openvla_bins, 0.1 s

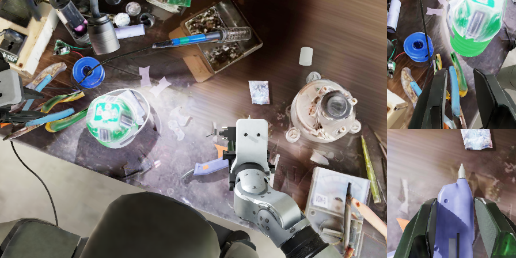R 94 19 1005, 2 -52 85, 100 4 0, 34. L -252 -37 917, 73 2 68, 17 96 -21, 25. Camera 1017, 0 -15 -99

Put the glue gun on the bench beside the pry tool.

129 128 128 128 128 128 138 128 128 128 128 128 128 89
